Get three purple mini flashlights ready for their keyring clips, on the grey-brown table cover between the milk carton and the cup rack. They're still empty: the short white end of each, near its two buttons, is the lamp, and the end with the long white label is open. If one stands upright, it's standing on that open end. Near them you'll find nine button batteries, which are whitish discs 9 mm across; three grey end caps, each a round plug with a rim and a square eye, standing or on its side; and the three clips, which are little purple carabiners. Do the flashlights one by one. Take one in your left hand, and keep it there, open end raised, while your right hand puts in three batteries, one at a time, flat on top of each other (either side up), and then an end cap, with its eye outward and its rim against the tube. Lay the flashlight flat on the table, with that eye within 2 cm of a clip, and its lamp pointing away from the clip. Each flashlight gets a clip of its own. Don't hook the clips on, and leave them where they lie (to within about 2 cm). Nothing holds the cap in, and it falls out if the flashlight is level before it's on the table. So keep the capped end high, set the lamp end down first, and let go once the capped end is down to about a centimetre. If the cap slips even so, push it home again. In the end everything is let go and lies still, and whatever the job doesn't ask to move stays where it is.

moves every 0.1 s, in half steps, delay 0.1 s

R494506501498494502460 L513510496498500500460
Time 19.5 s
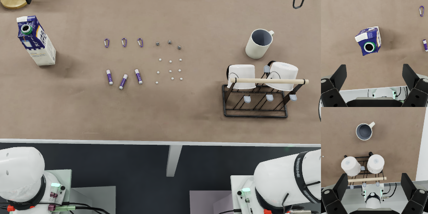C566 R612644413501600501600499491088e601611301 L395670412496600499599504487088e399612294

R488512502497488504460 L523520491496502501460
R477520503495478505460 L545538484494502501460
R465530503493470509460 L564552477490502503465
R459532502492468511475 L568556477490502503479
R457534502492466511482 L572560476490502503489
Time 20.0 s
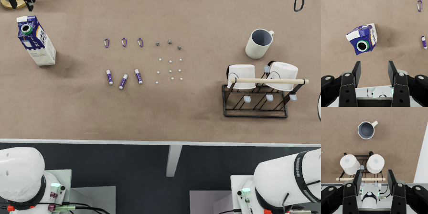C566 R610647413500600498600500501041e600612302 L401675410495600495599504484042e399612294

R457532502492464513500 L572560478490500501500
R455532502492464513500 L572562478492500501500
R466522499494474511500 L552546487
R466524499494474511500 L557546486494500499500
R462524499494470513500 L561550484492500499500
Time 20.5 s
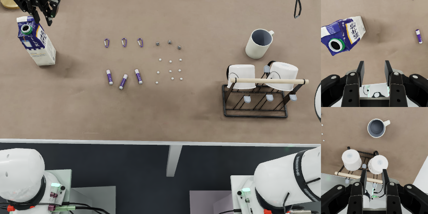C566 R604653414495600493598506520030e600612305 L413685405493599488598505481036e401612295

R458530498494466513500 L572558480492500499500
R466522499494474511500 L559546486494498499500
R466524499494474511500 L561548486494498499500
R462526501496470514500 L563550485492498499500
R458528500496466516500 L574558480490500499500
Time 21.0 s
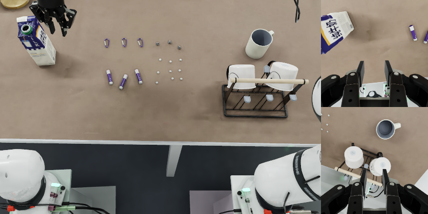C566 R599657415492599489593512535030e599613307 L423693401491598483598505479036e401612297

R466522499496474514500 L559546486494498497500
R466524499496474514500 L561550486492498497500
R464526501496472516500 L563552485492498497500
R458530500496466516500 L574558480490500499500
R466522499496474514500 L559546486494498499500
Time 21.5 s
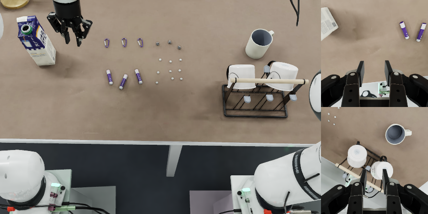C566 R594662415487598485584519550030e599613309 L433701398490597477597504477036e402613302

R464524501496474514500 L563548485492498499500
R462524501498472516500 L565550483492498499500
R458528500497468518500 L574558480490500499500
R466522499498476514500 L561546484492498497500
R465524501498474514500 L563548485492498497500
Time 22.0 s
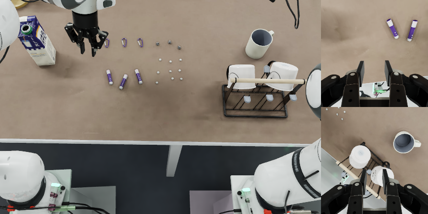C566 R588667416484597481573525563030e598614312 L444710394489595472597504474036e404614307

R464524501498472516500 L567550483492498497500
R457528502497468520500 L575556480490500499500
R465522501498476516500 L562544487492498499500
R465524501498474516500 L564546487490498499500
R462526501499472518500 L568548489490498499500
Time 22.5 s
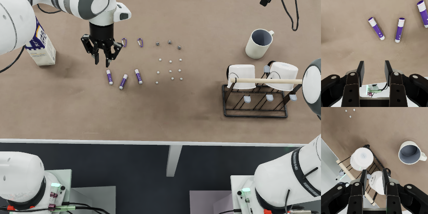C566 R583672416480595476560531574030e597615315 L454720389488594467596502472036e405616314

R457528502499468520500 L572552490490498499500
R451536503499462524500 L572566490490498499500
R445542504500458528500 L566578493492500499500
R457532504499468522500 L546560500
R455536506501466522500 L529564506
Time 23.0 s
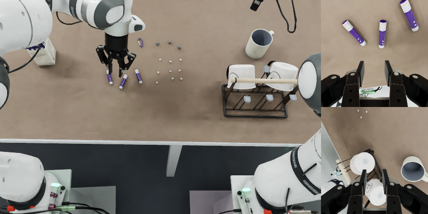C566 R577678417475592471539537584030e597617319 L465731385489592462596500471036e407619323

R451536507502462527500 L514566512
R442540508504458531500 L506550515
R440546510503456533500 L503534510
R438548511505454535500 L501518508
R438550513505454537500 L501506508503498505500
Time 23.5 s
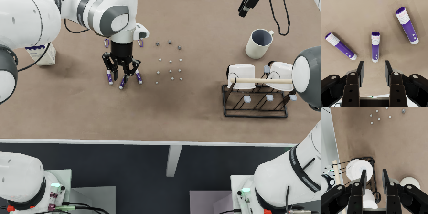C566 R568685417469588464511541591030e596619324 L467740385490591459596498471036e408623329

R439548514507456537500 L499502510505498505500
R441546516507458537500 L499502510505498505500
R441544516509458540500 L501502508
R441542518509458540500 L501502504
R443540520508460542500
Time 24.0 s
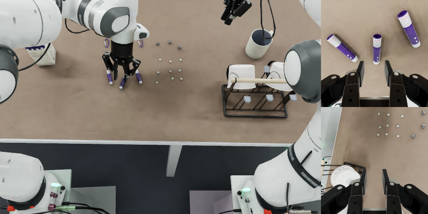C566 R557696418463582456476537590030e594623331 L467740386489591461596500472036e409623329

R442540522508460542500
R442542522510460544500
R440542522510462544500
R444538522510464542500
R449532521511470538500
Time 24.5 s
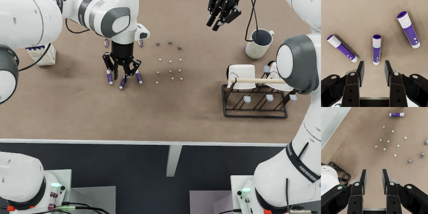C566 R548705419457574449446524581030e593628339 L467740386488591461596501472036e409623329

R457526520509476534500
R469512518507484525500
R473508516505488521500
R475504517505490521500
R476504515505490521500
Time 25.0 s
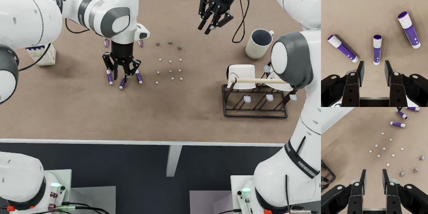C566 R542711420454570446432512573030e593633344 L467740386488591461596501472036e409623329

R478504513505490519500
R478506513503490519500
R476506513503490519500
R478506513503492519500
R482502512502494514500
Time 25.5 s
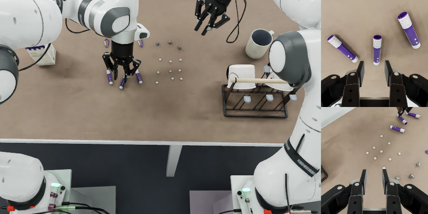C566 R539713420452568444427505568030e593635346 L467740386488591461596501473036e409623329

R488496512502498512500
R490492511501500508500
R492490511501500508500
R491490509501500508500
R493494507501500506500
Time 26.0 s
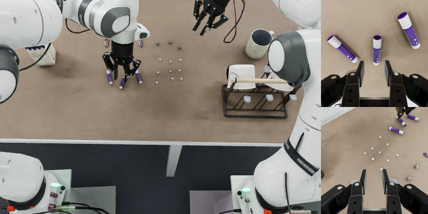C566 R538713421451567444425501567030e593636347 L467741386488591461596500473036e409623329

R497498506
hold
hold
hold
hold
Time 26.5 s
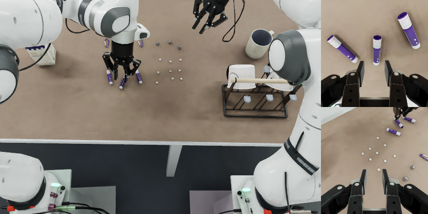C566 R537713422449566444426499567030e593637348 L467741386488591461596500473036e409623329

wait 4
L504502503
L507504505
L511512508
L513520508
L509528507
L507534507
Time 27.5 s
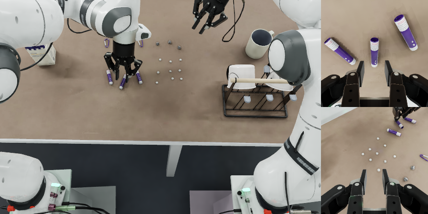C566 R537713422449566444425499567030e593637348 L469742387489591461596500472036e409624331

L503526505
L501522504
L501520504
L499514504
L499516504
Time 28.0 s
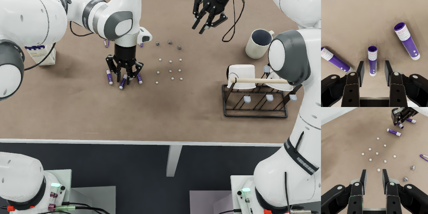C566 R537713422449566444425499567030e593637348 L469746387489591460596499472036e410625333

L499518504
L500520502
L500518502
L500514502
L500514502
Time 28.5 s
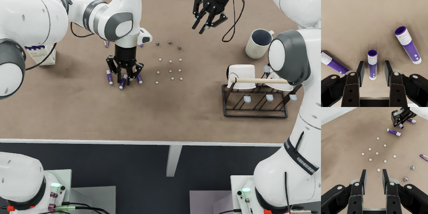C566 R537713422449566444425499567030e593637348 L469748387489591461596500472036e410626334

L500514502
L500514502
L500514502
L500514500
L498514500
L498514500
L498514500
L498514500
L498514500
L498514500
L500506500
L500498500
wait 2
L498498500500500500464
L498498502500500500464
L498498502500500500465
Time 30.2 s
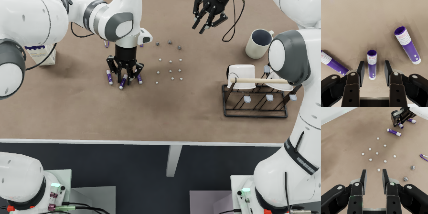C566 R537713422449566444425499567030e593637348 L470747387489591461596500472028e410626334

L496500499500500500480
L496500499500500500488
L496500499500500500488
L496500497500500500488
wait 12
L496488497
L496478497
L498458500501502496490
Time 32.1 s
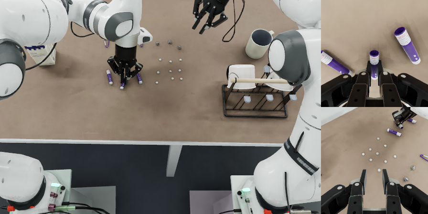C566 R537713422450566444425500567030e593637348 L469747387489591461596500472012e410626334

L504440501501506490490
L508434499501512476490
L515434494501518464490
L515444492504522456490
L517454494507524452490
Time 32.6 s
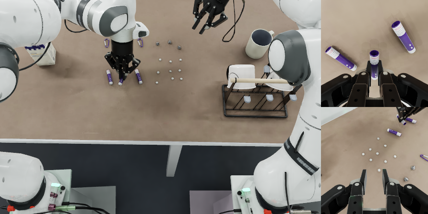C566 R537713422450566444425500567030e593637348 L469741389495593463594491467012e408623329

L519460495511526451490
L523462495511526451490
L525462497515526452490
L525460497517526452490
L524460499519526452490
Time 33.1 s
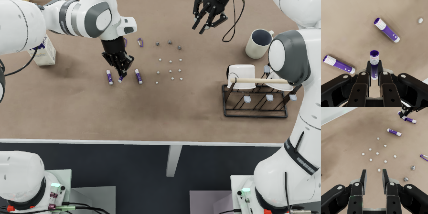C566 R537713422450566444425500567030e593637348 L470737389517593467582468452012e405618321

L524458499521526452490
L524458499523524453490
L526456502525524453490
L524456501527524455490
L524456503528524456490
